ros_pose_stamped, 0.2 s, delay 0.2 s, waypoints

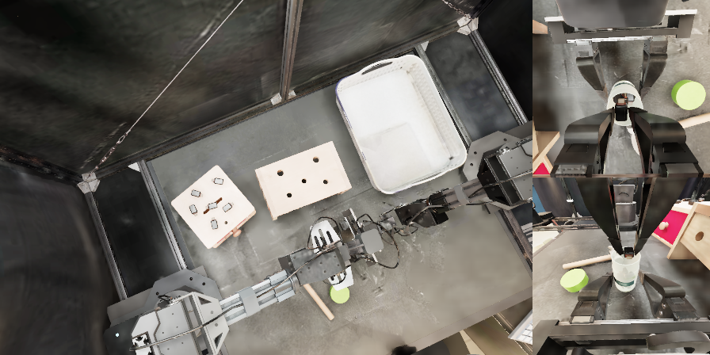R -6 69 38, -2 97 -25, 100 2 0, 46. L -2 78 92, 0 -14 -99, -100 3 0, 14. Camera 77 207 1058, 15 -7 -99, -40 -92 0
right_pose: {position: {x: -0.0065, y: 0.0688, z: 0.0376}, orientation: {x: -0.554, y: -0.564, z: -0.428, w: 0.438}}
right_gripper: {position: 0.0461}
left_pose: {position: {x: -0.0021, y: 0.0776, z: 0.0924}, orientation: {x: 0.695, y: -0.716, z: 0.050, w: 0.051}}
left_gripper: {position: 0.0137}

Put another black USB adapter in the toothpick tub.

right_pose: {position: {x: -0.0065, y: 0.0671, z: 0.0340}, orientation: {x: -0.559, y: -0.566, z: -0.425, w: 0.433}}
right_gripper: {position: 0.0007}
left_pose: {position: {x: -0.0024, y: 0.0776, z: 0.0920}, orientation: {x: 0.693, y: -0.717, z: 0.050, w: 0.052}}
left_gripper: {position: 0.0255}
